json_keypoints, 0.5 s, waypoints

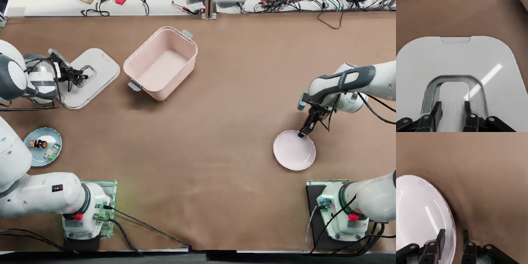R 290 -414 22, -40 23 -88, 76 -45 -47, 26. L 602 635 26, 46 -42 -79, -68 -74 0, 33. Camera -46 37 1051, 32 2 -95, 0 -100 -2
{"right": {"points": [338.2, -441.8, 127.7, 272.0, -403.4, 32.4, 307.3, -424.3, 10.8]}, "left": {"points": [547.5, 685.6, 120.4, 584.6, 616.1, 26.2, 620.0, 654.8, 26.2]}}

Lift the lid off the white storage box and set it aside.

{"right": {"points": [339.4, -441.6, 127.2, 273.1, -403.0, 32.1, 308.4, -423.9, 10.3]}, "left": {"points": [548.0, 685.4, 120.9, 580.7, 611.8, 26.3, 623.9, 659.0, 26.2]}}
